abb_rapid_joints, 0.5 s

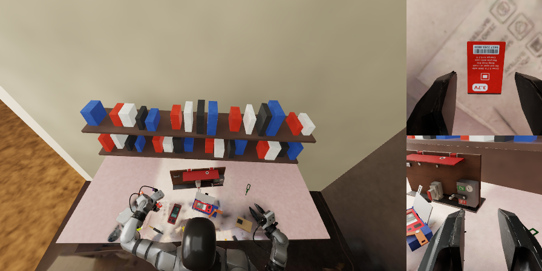R joints 18 -42 -51 -23 55 27 54, 237 -265 182, 84 54 -7, 54 -84 -1, 29. L joints -43 84 -35 1 -23 56 -61, 267 292 17, 16 -17 -97, -70 -71 1, 53. Camera -69 12 1021, 70 1 -72, 4 -100 3
T_ROB_R: MoveAbsJ [18.3,-41.7,-50.8,-22.6,55.5,27.4,53.8], vmax, fine, tool0;
T_ROB_R: g_MoveTo 29.4;
T_ROB_L: MoveAbsJ [-43.4,83.7,-34.9,0.6,-22.8,55.7,-61.3], vmax, fine, tool0;
T_ROB_L: g_MoveTo 52.9;

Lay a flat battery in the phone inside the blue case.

T_ROB_R: g_MoveTo 30.7;
T_ROB_L: MoveAbsJ [-42.9,82.4,-35.0,1.0,-22.8,55.5,-59.9], vmax, fine, tool0;
T_ROB_L: g_MoveTo 52.4;
